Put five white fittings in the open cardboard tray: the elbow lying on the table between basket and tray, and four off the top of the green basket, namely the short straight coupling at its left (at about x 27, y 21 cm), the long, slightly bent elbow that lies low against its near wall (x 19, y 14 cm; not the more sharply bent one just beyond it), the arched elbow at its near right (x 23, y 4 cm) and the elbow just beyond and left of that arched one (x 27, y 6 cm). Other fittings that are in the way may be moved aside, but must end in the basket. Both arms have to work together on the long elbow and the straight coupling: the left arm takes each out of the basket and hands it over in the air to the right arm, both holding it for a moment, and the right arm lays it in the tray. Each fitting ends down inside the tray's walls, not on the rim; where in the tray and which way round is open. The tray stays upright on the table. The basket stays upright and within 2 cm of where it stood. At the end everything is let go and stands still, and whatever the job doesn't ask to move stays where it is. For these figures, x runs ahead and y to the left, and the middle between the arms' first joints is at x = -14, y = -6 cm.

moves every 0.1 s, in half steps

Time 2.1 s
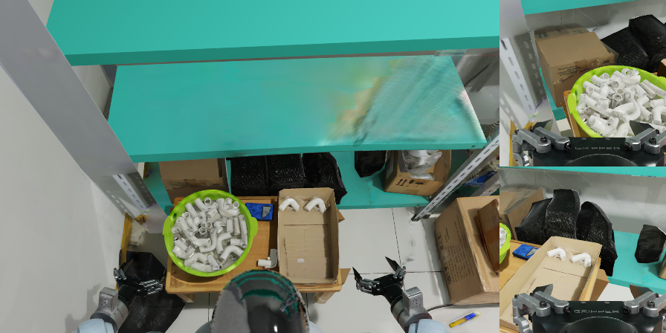C560 R586795338479557579596498527104e578761190 L425798337522557579596501473104e436764191

L521508508498496496500
L540516517498494494500
L579526531497490488493e504512509
L603536541495486485493e509522516
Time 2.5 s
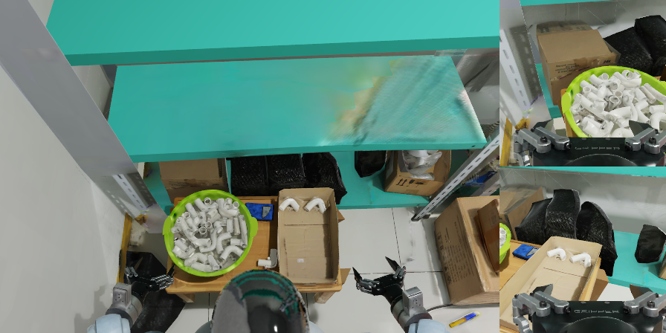C560 R586795338479557579596498527104e578761190 L434803341518558579598496480100e436766193

L631544541494490485488
L638542547494490487491
L642540545494492492487e393526564
L647552537492498497491e394544592
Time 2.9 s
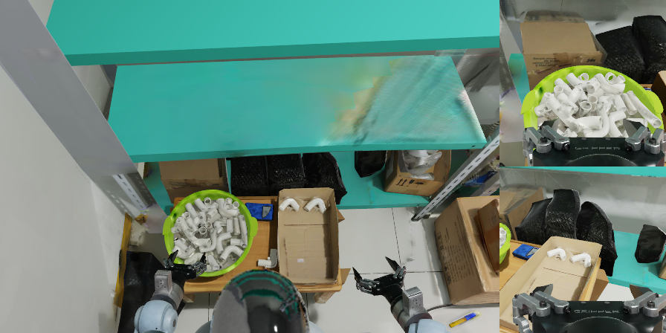C560 R586795338479557579596498527104e578761190 L457811350515560579599489490086e427773204

L655554531492506506485
L652550528492514517489
L632538517493526534485e380544737
L615530509496536545490e386514787
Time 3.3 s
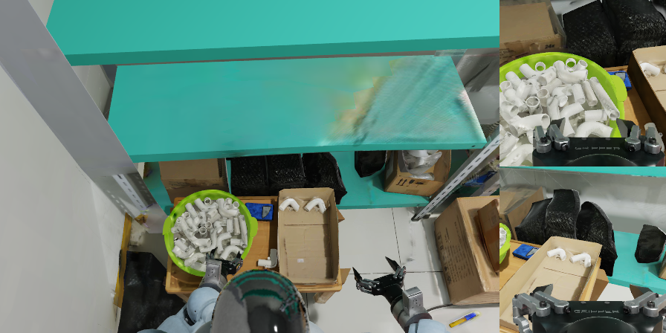C560 R586795338479557579596498527104e578761190 L484821354512568573598503481070e409782240

L587516506497542549487
L571510502497544549491
L554502505496544545489e494420762
L549500507492546543493e521394746
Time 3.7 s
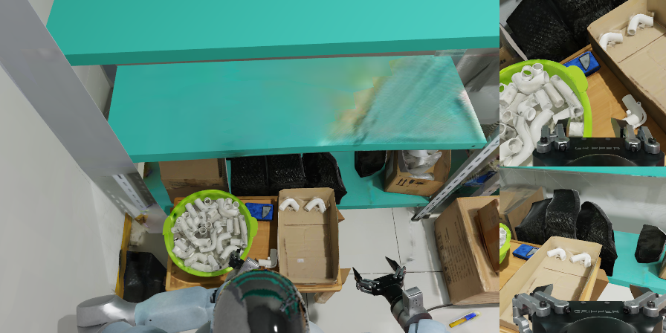C560 R586795338479557579596498527104e578761190 L499826351510577563583529451056e402771292

L538494516489546540490
L535494515485546535493
L525492518483546531491e559302673
L519492518480548528494e578268649
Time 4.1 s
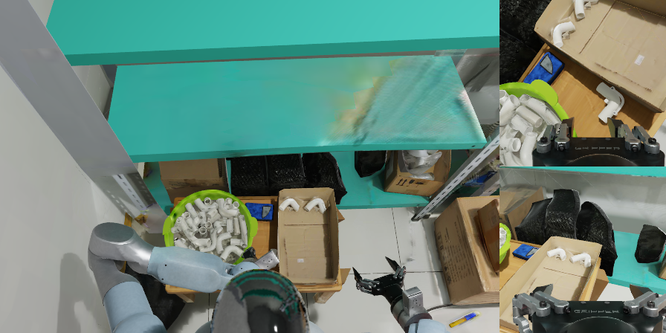C560 R586795338479557579596498527104e578761190 L507827348512588546553533422046e413740329

L507488527477546527493
L501488528474542526495
L499494529474542525494
L497498529473542523500e638322506
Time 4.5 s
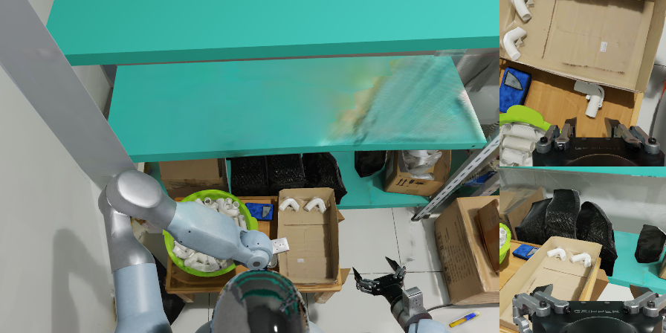C560 R586795338479557579596498527104e578761190 L511827347509598520520518404039e435698343

L496516530473542523494e631386496
L500528530473542523495
L498560525481526517500
L498584520491512508500
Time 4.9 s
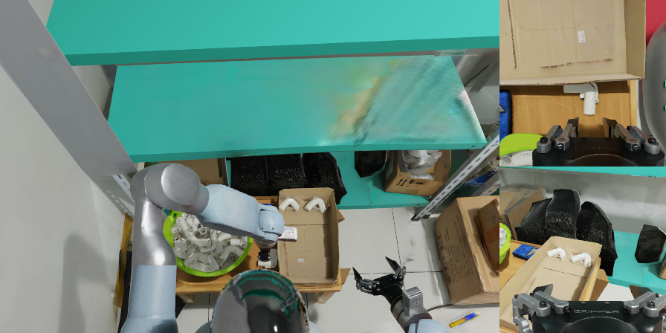C560 R586795338479557579596498527104e578761190 L511836350499600502493502400034e454689344

L494586502493506505500
L496568502
L498536501
L498514501
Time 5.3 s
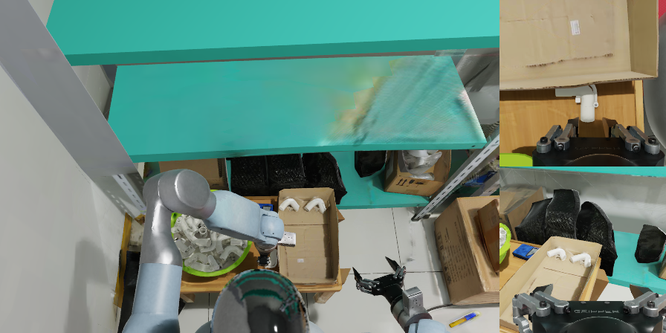C560 R586795338479557579596498527104e578761190 L510847350497600500492500400033e457699346

L500502504
hold
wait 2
L501522502
L501542502
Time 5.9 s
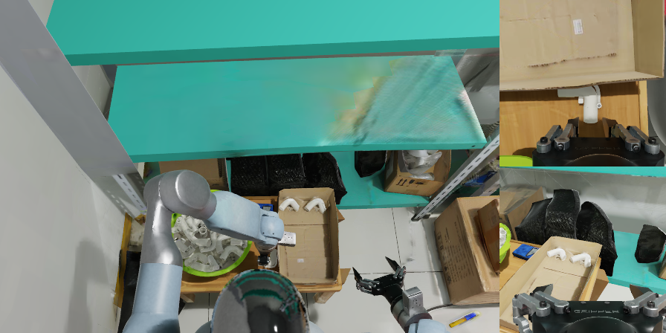C560 R586795338479557579596498527104e578761190 L511849351498600500491500400033e457702346

L501546497
L499538498
L498532501
L497530499
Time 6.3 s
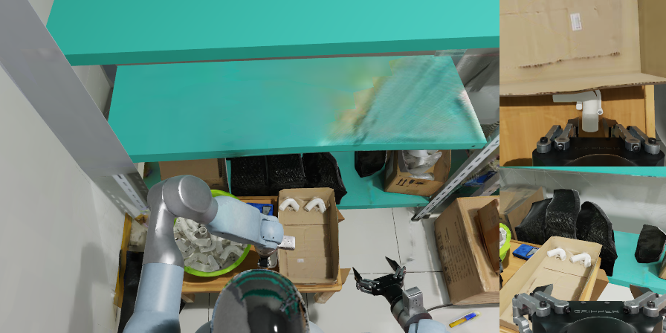C560 R586795338479557579596498527104e578761190 L511857350497600500492500400033e457709346

L498518501500500500467
L500506500499500498467
L501500502499500498477
L498500501500500500477
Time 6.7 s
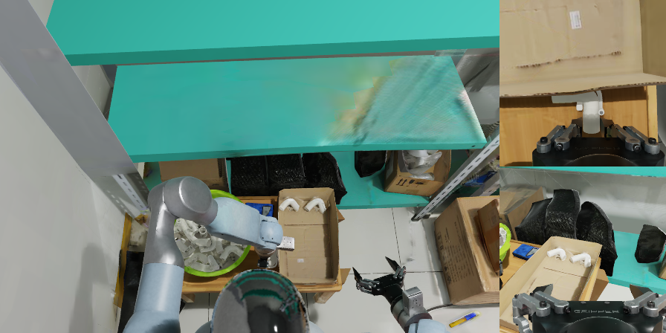C560 R586795338479557579596498527104e578761190 L511858350498600500491500400025e457710346

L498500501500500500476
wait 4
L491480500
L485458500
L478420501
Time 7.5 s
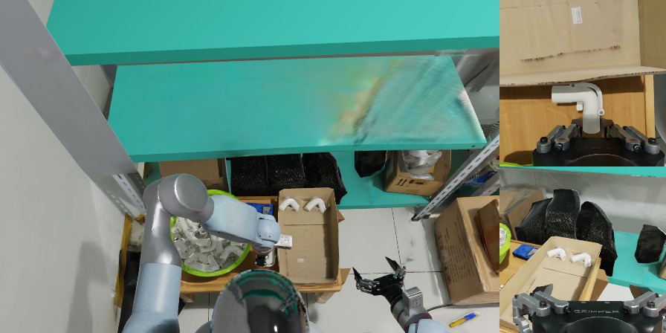C560 R586795338479557579596498527104e578761190 L508853351498600500492500400019e454705346

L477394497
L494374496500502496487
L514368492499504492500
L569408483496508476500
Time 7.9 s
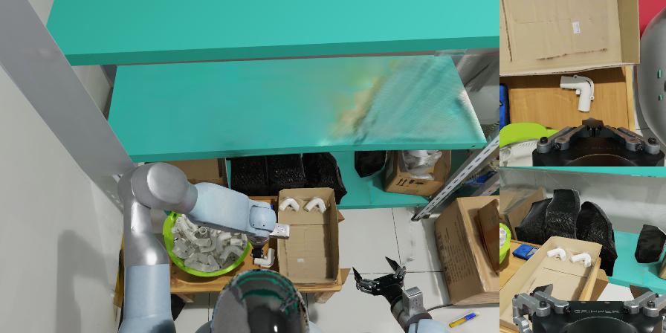C560 R586795338479557579596498527104e578761190 L509830350503600499490500400000e447688343

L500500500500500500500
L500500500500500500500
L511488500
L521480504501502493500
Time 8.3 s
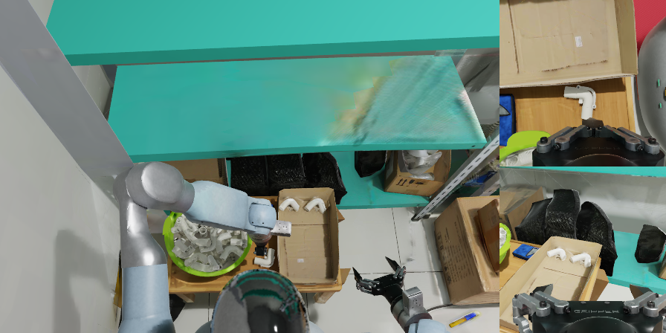C560 R586795338479557579596498527104e578761190 L511828351506600500490500401000e446686342

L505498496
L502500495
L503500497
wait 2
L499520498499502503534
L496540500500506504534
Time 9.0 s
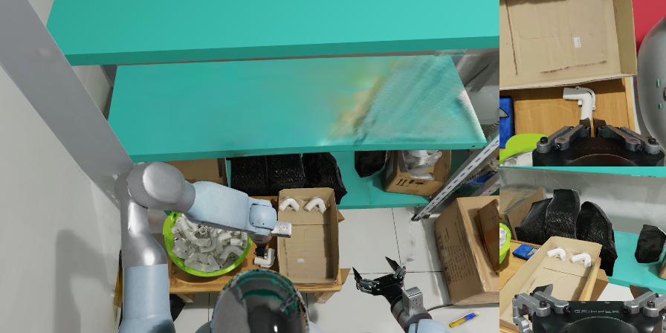C560 R586795338479557579596498527104e578761190 L511830350505600500488500401016e447687343

L488568503501510508528
L485584506500512511509e549552513
L486576504500510509500
L488560507501506508500
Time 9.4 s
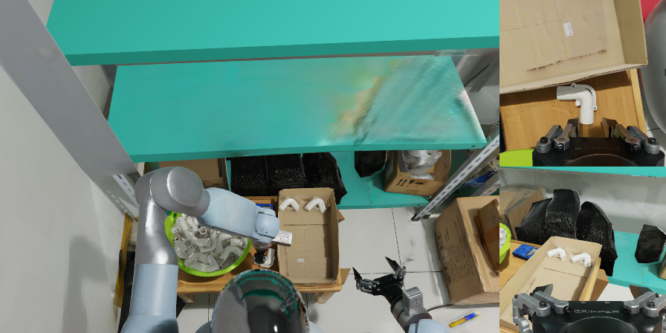C560 R586795338479557579596498527104e578761190 L509844351500600500480500402034e454696345

L492530506
L499512503
L498500505
L498500505
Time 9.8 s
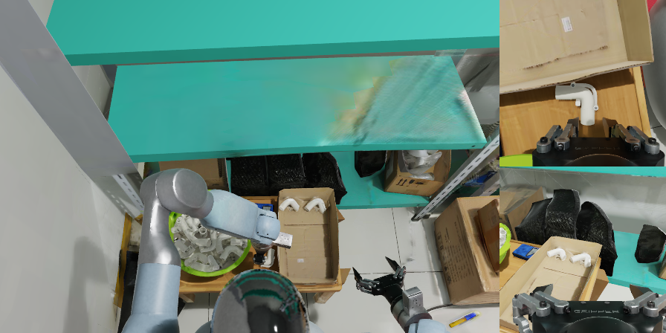C560 R586795338479557579596498527104e578761190 L508847351498600500480500402034e456699346

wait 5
L497522503
L494542507
L494548502
L496540502e489542505
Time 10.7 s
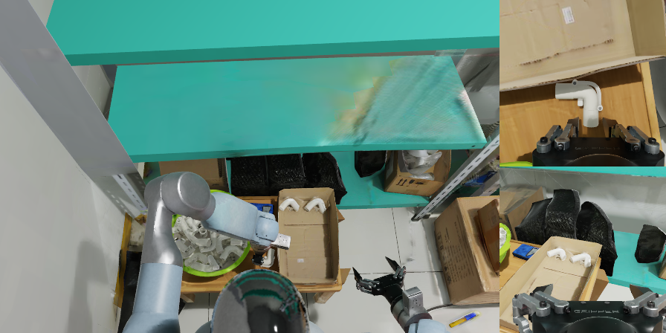C560 R586795338479557579596498527104e578761190 L507854352497600500479500402034e457704346

L500534500e486540504
L500530496
L503516497499500498467
L502506499499500498467
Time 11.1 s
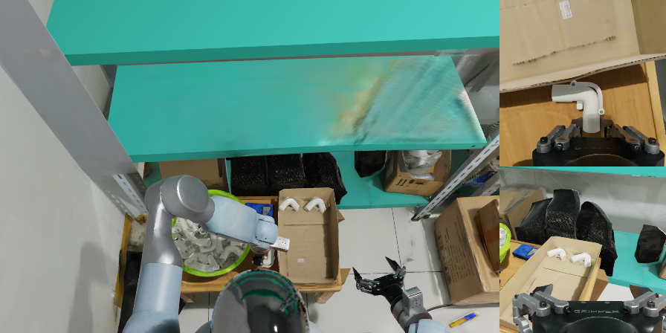C560 R586795338479557579596498527104e578761190 L507858352498600500479500402025e456709346

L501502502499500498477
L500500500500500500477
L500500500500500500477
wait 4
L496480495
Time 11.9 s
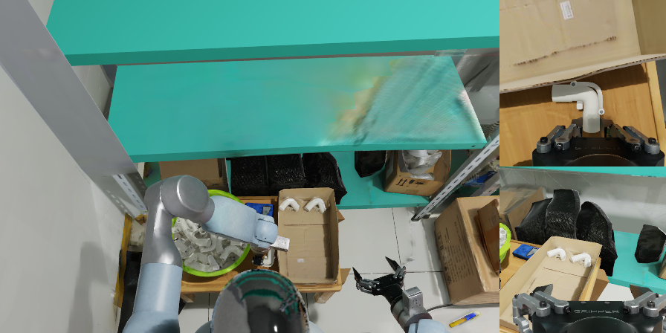C560 R586795338479557579596498527104e578761190 L507858352498600500479500402025e455707346

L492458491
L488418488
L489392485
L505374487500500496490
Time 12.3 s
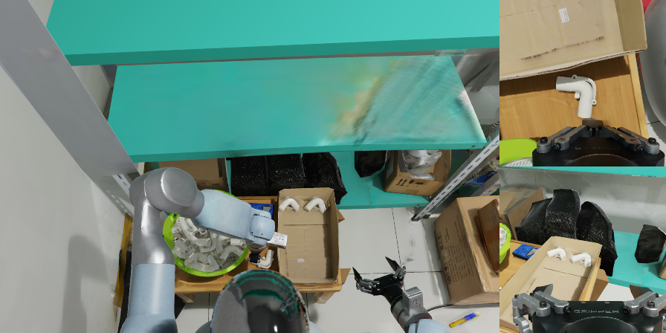C560 R586795338479557579596498527104e578761190 L504842350498600500480500402000e450696345

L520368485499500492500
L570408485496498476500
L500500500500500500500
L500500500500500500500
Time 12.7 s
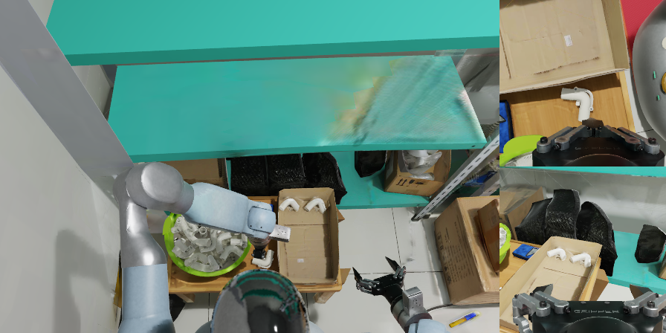C560 R586795338479557579596498527104e578761190 L509830348504600499481500402000e445687343

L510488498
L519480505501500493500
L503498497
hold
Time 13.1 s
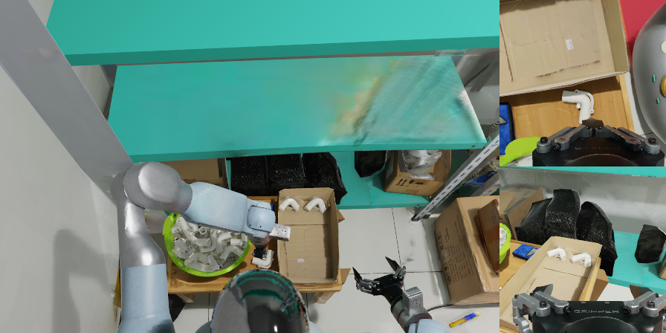C560 R586795338479557579596498527104e578761190 L510828349507600499481500402000e445687342

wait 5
L495522504500504504534
L490546507501508508534
L482582510501512513528
L477602512502514514509
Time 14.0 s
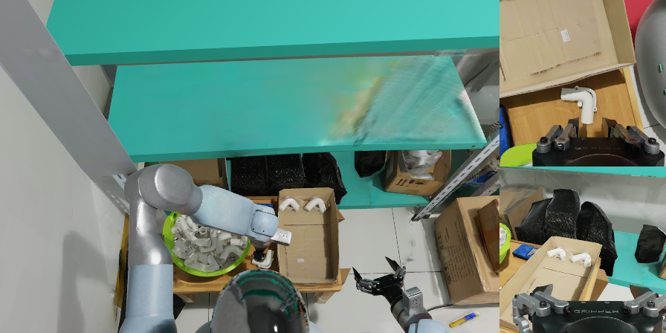C560 R586795338479557579596498527104e578761190 L508839350501600500474501404033e451692344

L479592511502512514500
L482572510502508510500
L492538508502504506500e509536505
L494516502e496518502
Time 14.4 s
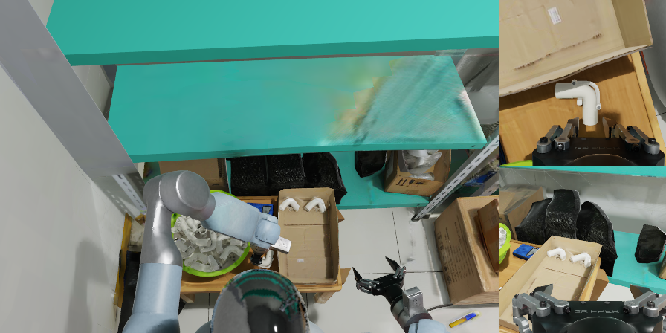C560 R586795338479557579596498527104e578761190 L506850352494600502468500405034e457701346

hold
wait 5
L498504501
L498508501
L498512501500498500500
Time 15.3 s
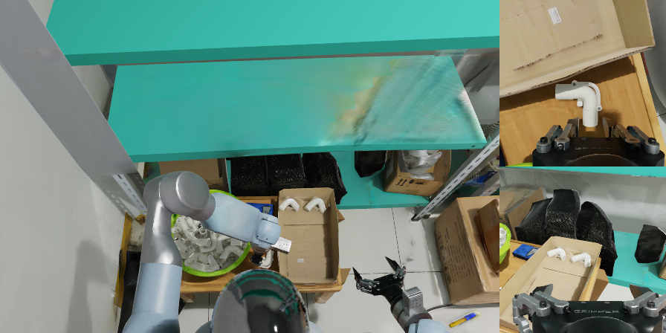C560 R586795338479557579596498527104e578761190 L506851352494600502469500405034e457703346

L498510501
L496510502
L497510503
L497514503
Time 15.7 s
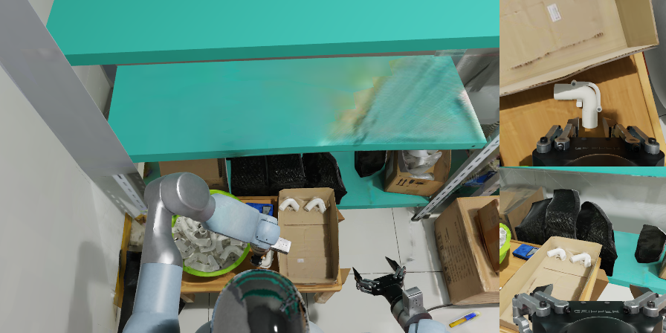C560 R586795338479557579596498527104e578761190 L505853352494600501470500405034e457705346

L499510503e490514502
L498510501e490514502
L500510500
L500510500
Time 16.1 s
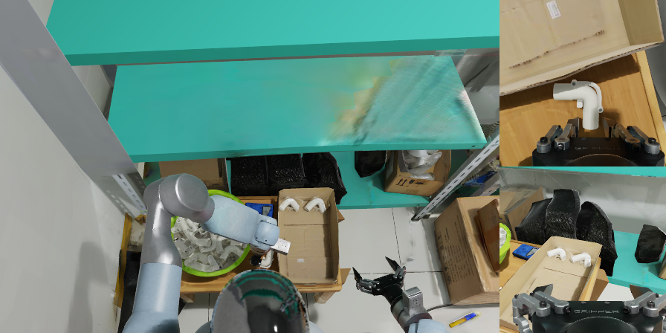C560 R586795338479557579596498527104e578761190 L505855352494600502470500405034e456707346

L500512500
L500514500
L501512502
L499510503
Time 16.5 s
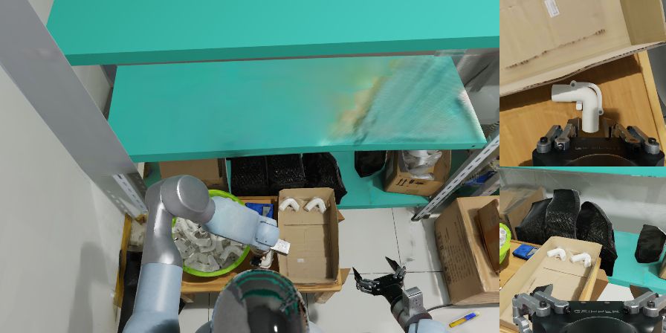C560 R586795338479557579596498527104e578761190 L505858352494600501470500405034e456709346

L499508503
L498510501
L501508502e492514501
L501508502e491514500
